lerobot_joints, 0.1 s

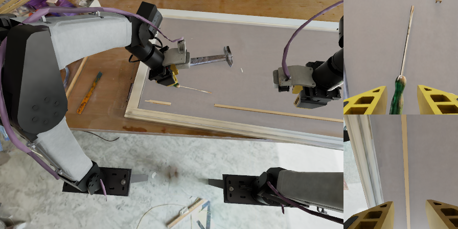R joints -18 89 72 -74 0 -102, 251 -330 127, -1 1 -100, 100 -10 -1, 31. L joints -21 112 80 -45 33 66, 346 20 71, -2 -57 -82, -100 2 1, 30. Camera 27 -8 545, 35 6 -93, 5 -100 -4
{"right_j1.pos": -17.7, "right_j2.pos": 88.6, "right_j3.pos": 71.8, "right_j4.pos": -73.7, "right_j5.pos": -0.1, "right_j6.pos": -102.0, "right_grip.pos": 33, "left_j1.pos": -21.1, "left_j2.pos": 112.3, "left_j3.pos": 79.7, "left_j4.pos": -44.8, "left_j5.pos": 32.7, "left_j6.pos": 66.0, "left_grip.pos": 32}

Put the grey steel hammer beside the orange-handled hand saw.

{"right_j1.pos": -17.7, "right_j2.pos": 88.6, "right_j3.pos": 71.8, "right_j4.pos": -73.7, "right_j5.pos": -0.1, "right_j6.pos": -102.0, "right_grip.pos": 34, "left_j1.pos": -23.8, "left_j2.pos": 118.9, "left_j3.pos": 90.4, "left_j4.pos": -44.7, "left_j5.pos": 29.2, "left_j6.pos": 57.6, "left_grip.pos": 32}
